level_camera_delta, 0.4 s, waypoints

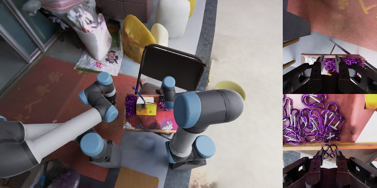R 154 994 597, 2 96 29, -100 0 6, 25. L -205 890 462, 0 100 0, 1 0 100, 26. Camera 1062, -2 86 52, 100 2 0

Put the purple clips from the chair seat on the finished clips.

R522503472500500500475 L500500500
